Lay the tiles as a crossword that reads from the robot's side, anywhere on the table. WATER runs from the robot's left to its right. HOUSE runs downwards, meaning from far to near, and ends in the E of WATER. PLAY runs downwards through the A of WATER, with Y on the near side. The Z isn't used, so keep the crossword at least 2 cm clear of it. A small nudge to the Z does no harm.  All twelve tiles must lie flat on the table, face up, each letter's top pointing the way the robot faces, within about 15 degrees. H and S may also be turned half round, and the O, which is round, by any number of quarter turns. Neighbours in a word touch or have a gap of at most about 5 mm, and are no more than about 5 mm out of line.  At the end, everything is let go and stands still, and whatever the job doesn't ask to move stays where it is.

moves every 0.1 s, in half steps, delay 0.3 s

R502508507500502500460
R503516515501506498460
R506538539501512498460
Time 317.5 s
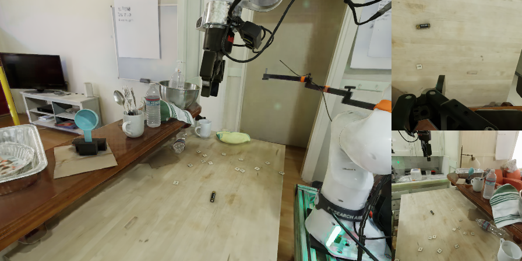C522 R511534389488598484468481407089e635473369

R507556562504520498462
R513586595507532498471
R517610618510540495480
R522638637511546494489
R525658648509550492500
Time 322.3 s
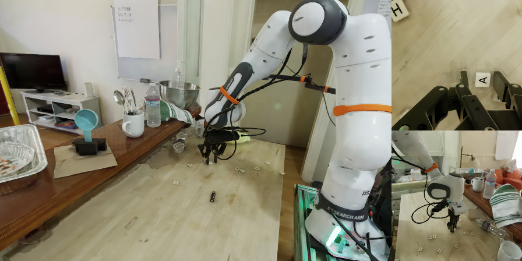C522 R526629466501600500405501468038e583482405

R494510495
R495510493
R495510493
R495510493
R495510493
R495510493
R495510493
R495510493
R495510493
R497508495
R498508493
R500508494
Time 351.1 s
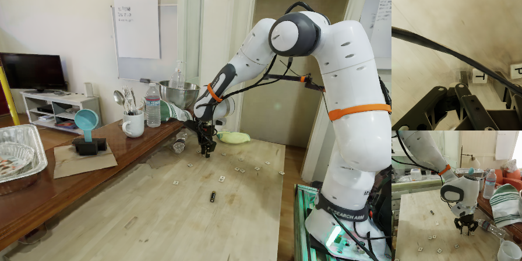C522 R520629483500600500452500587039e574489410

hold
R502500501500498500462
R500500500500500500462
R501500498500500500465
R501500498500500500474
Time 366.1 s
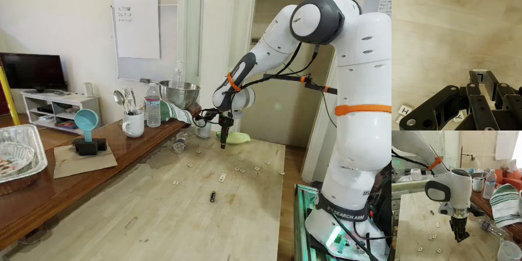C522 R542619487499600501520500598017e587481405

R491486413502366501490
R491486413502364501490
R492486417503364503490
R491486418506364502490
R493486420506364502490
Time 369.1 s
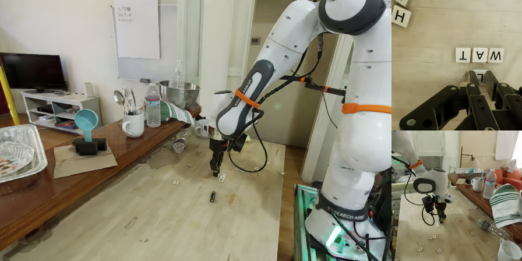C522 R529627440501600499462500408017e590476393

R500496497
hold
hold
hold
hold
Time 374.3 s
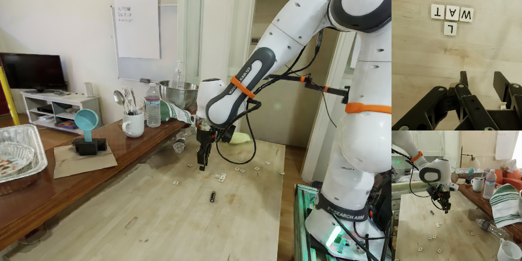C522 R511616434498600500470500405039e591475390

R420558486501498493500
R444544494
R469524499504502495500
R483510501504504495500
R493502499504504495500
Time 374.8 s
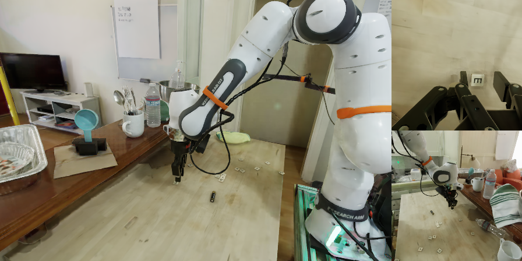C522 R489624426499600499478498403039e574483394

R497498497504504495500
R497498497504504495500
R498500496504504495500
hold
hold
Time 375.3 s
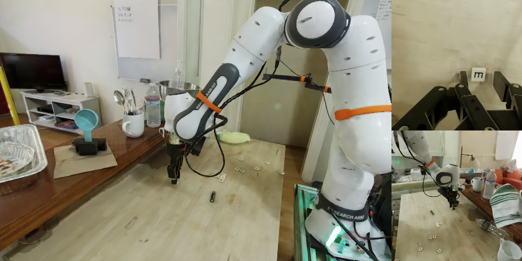C522 R486627427499600499478498402039e571485395

hold
hold
R502502504
R502500504
R502500504
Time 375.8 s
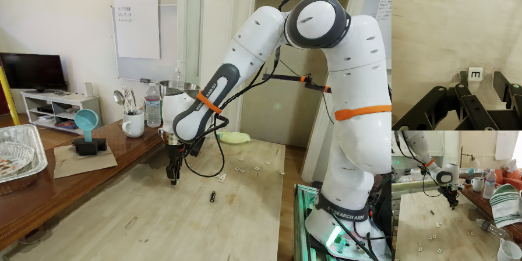C522 R486626426501600500476500403039e570485394

hold
hold
hold
hold
hold
R499504502
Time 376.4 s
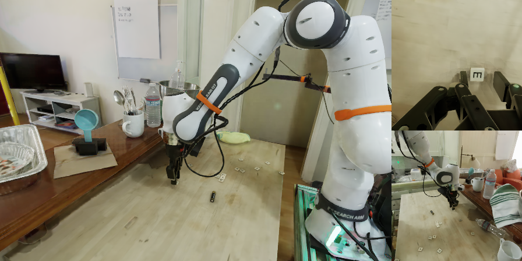C522 R486627426501600500476500403039e570486395

R497510503
R497514503
R497516503
R497516503
R496512502
R495508503
R493504502
R493504502
R493502502
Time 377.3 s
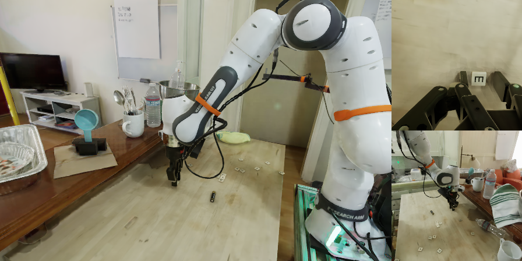C522 R487629426502600500476500403039e569487395

R495502503
R495502503
R496504502
R497504500
hold
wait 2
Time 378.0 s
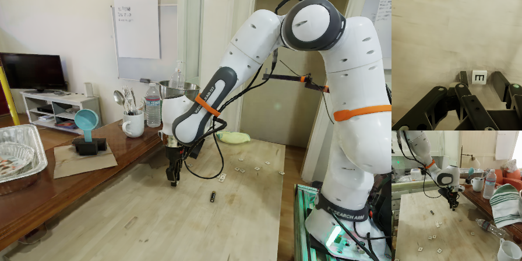C522 R486629427501600500476500403039e569487395

hold
hold
R503498500499498502462
R503498500499498502462
R503498500499498502465
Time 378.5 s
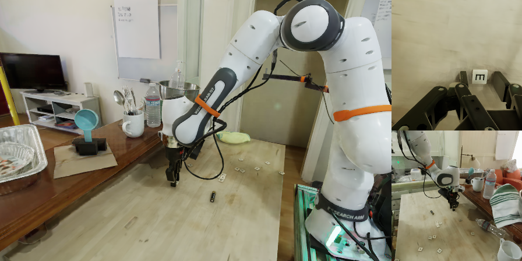C522 R486630427501600500476500403039e568487395

R504500498500500500474
R506500500500500500483
R506500500500502500484
R506500500500502500484
R506500500
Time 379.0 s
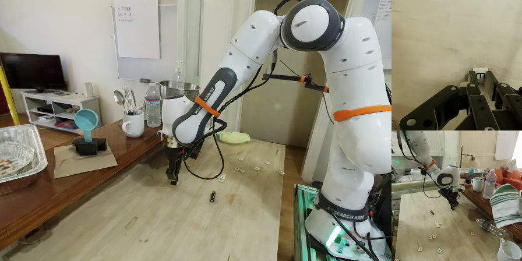C522 R485629427500600500477500403017e568487395

R506500500
R506500500
R504500498
hold
hold
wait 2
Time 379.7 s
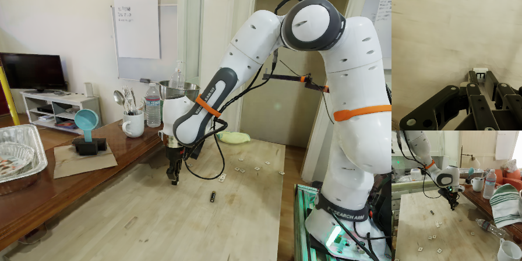C522 R486629427500600500477500403017e569487395

R500494497
R500486497
R500464497
R500444497
R509426502498510499490
R522416505498518499490
R545426515498540499490
R565442519497558500490
R594462528497584500490
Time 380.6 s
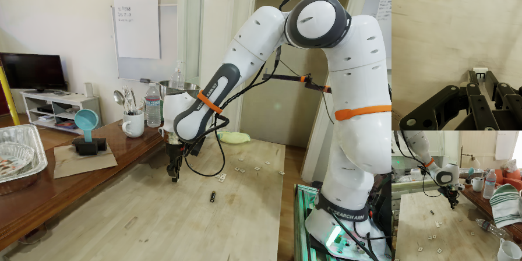C522 R486625427500600501475501403017e572485394

R615474535496602499490
R631480541497618500490
R635482545497628503490
R635488548500632506490
R635494548500634506490
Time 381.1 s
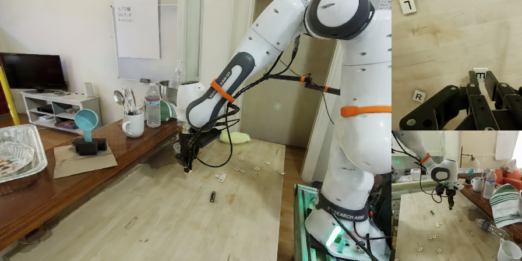C522 R501618434502600501436501423017e582479392

R624510543502626507490
R612522541502618507490
R588530533500596506490
R567534529502580504490
R537526521502556504490
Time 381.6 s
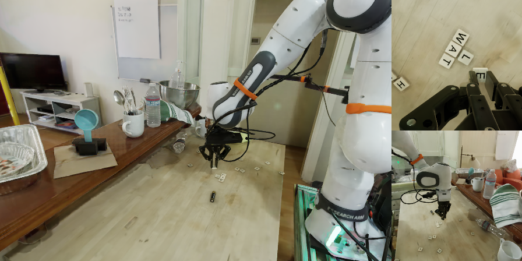C522 R529620444502600500400502495017e594474392

R516520519502538504490
R498512514500520503490
R491506513500512503490
R485502514502506501490
R485500514
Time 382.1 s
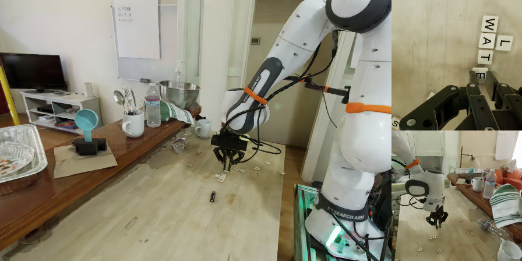C522 R542626447500600500407500536017e596474393

R485500514
R485500514
R487500512
R488500511
R489500509
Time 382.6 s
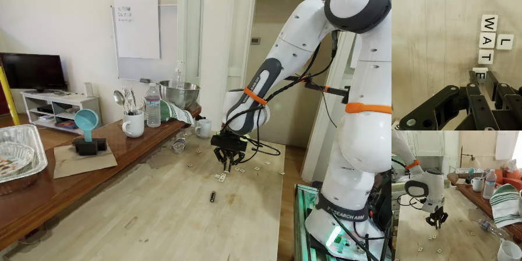C522 R542626447500600500408500538017e596474393

R493502505
hold
hold
hold
R500498497
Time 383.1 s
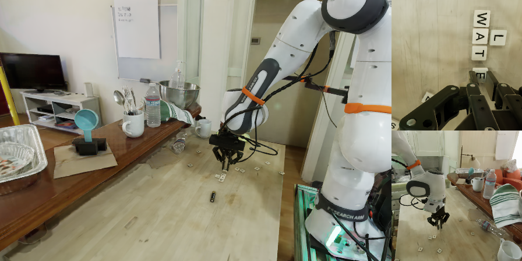C522 R541626449500600501408499539017e595475394

R500496497
R500496497
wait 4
R503502500
R503508500
R503512500
R503516500
R503516500
R501516498
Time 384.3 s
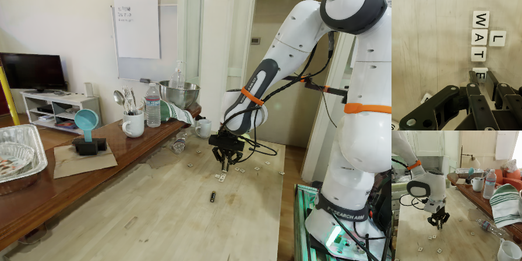C522 R540627448500600500408500540017e594475394

R501514498
R498512499
R500512500
R500510500
R500510503
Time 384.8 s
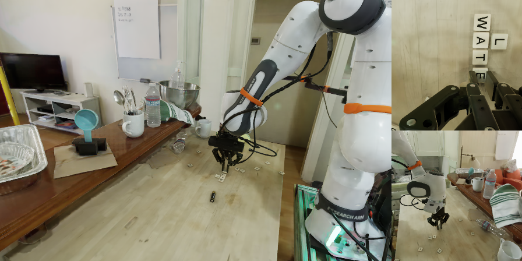C522 R541628448500600499408500540017e593475394

R500510503
R500510503
R500510503
R502510501
R503508500
R503504500
hold
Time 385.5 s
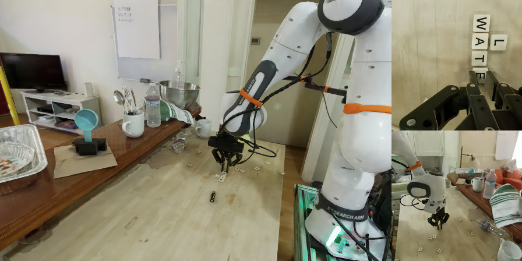C522 R540628448500600500408500540017e593475395

hold
hold
hold
hold
hold
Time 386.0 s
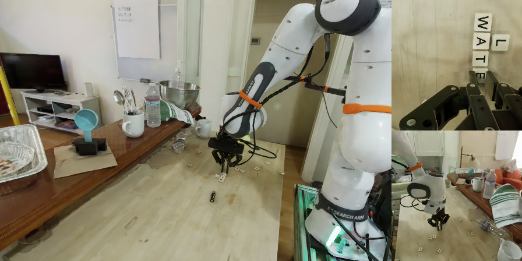C522 R540629448500600500408500539017e592476395

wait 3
R501496498499502502522
R501496498499502502522
R501494498500500500522
R500492500500500500513
R500488500
R500486500
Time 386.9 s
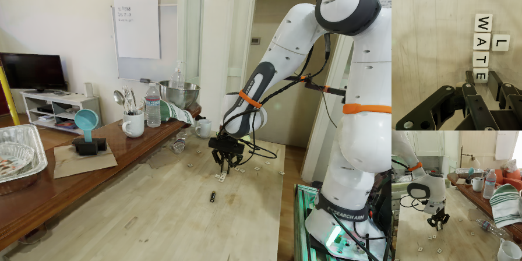C522 R540629448500600500408500540030e592476395

R500482500
R503478500
R503462500
R506448500
R496440502498504496500
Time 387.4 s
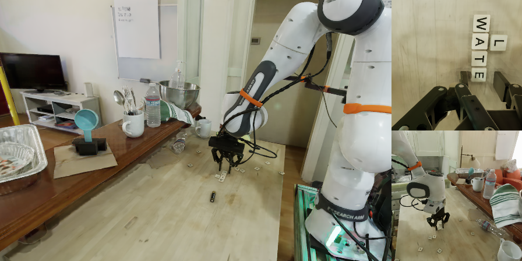C522 R540628448498600500408498540039e593475394

R486436507498512496500
R457450516500524494500
R431464525500534494500
R392486536499548492500
R363504543499558492500
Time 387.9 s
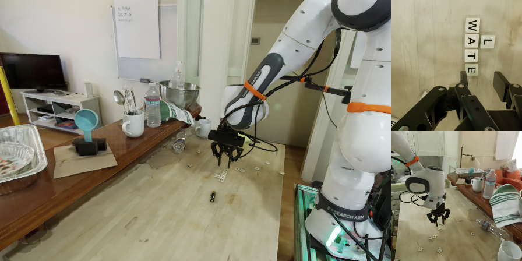C522 R538621448496600500409497541039e598473392

R346530547498564490500
R342552549495564490500
R361566544495556490500
R383572541495550490500
R417562532495536490500
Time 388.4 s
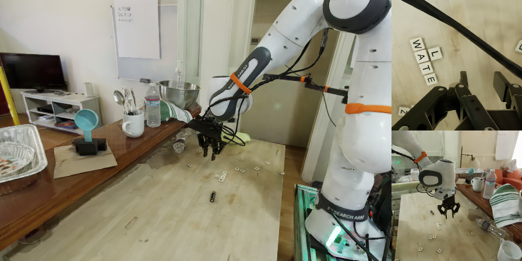C522 R519615453495600502424495565039e591476393

R442548521497526492500
R464528511497516492500
R478514504497512495500
R484506500497510495500
R489504498497508495500
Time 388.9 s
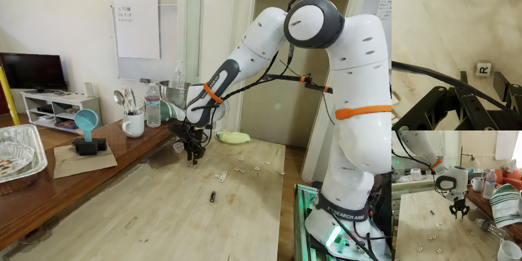C522 R503625458497600502441497580039e575484399

R490504497497508495500
R491506498497506495500
R490506499497504495500
R492508501
R496506502
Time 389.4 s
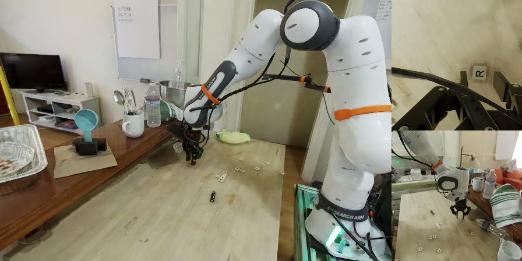C522 R502625459498600501443498582039e573486400

R499504502
hold
hold
R503496500
R503496500
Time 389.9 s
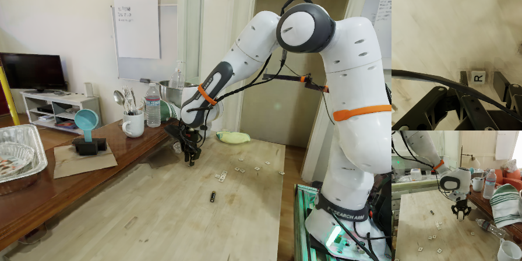C522 R500626459500600500444500583039e571487400

R503496500
R503496500
R503496500
R503496500
R503496500
R502502501
R500508503
R500512503
R502516504
R502518504
R502520504
R500518503
R499516504
R499514504
R499512504
R499512504
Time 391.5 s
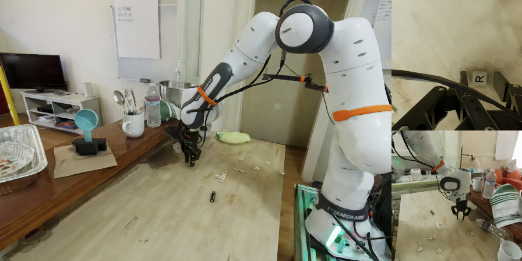C522 R501627458500600499444501583039e571487401

R498512506
R496510505
R495506506
R495502503
R496500502
R496498502
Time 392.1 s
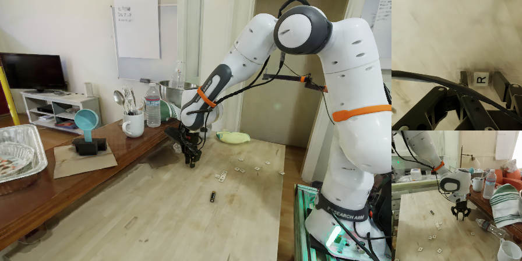C522 R501629459501600500444501583039e570488401

hold
hold
hold
hold
hold
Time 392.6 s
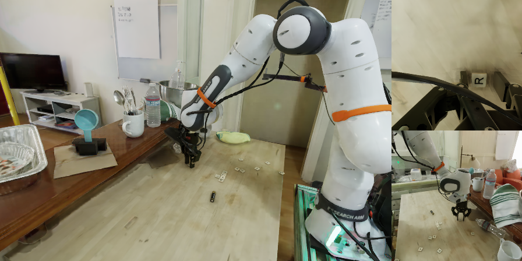C522 R500629459500600500444500583039e570488401

R500500497500500500462
R501500498500500500462
R501500498500500500465
R501502498500502500474
R501500498500502500483
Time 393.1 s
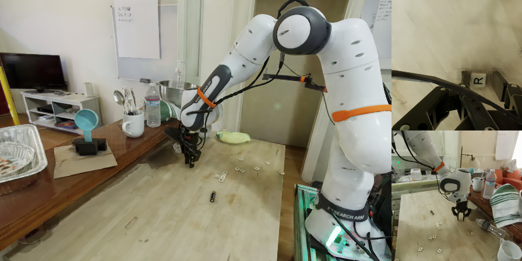C522 R500629459500600500444500583031e570488401

R501500498500500500484
R501496498500500500484
R501492498
R505478497
R508464497
R512448495500488500490
R519432493500478500490
R535432490500454497490
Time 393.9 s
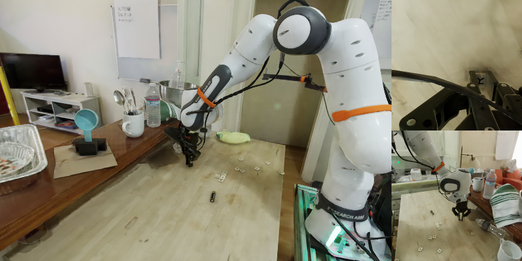C522 R500629459499600500444500583017e570488401

R550438488500434494490
R567454487500406494490
R575468483501386493490
R581480480502372494490
R581484480502364494490
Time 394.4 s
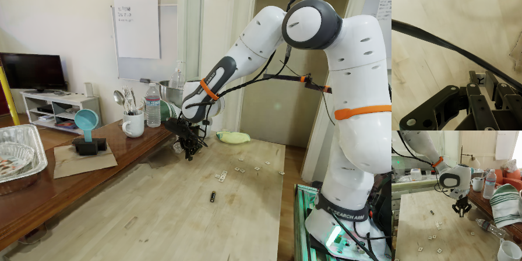C522 R500621460497600500426497568017e575484400

R579486481501360496490
R578486483503358497490
R576486486504356498490
R574488485506356500490
R573488486506356500490
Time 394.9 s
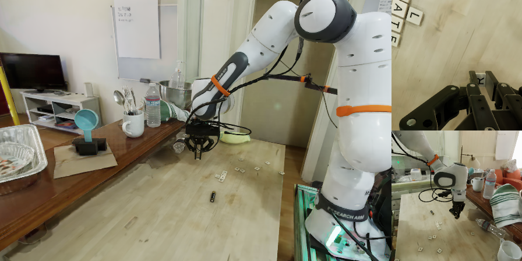C522 R511619458498600498400498493017e582481399

R573488486506356500490
R573488486506356500490
R571488488506356500490
R571488488507356501490
R571486488507356501490
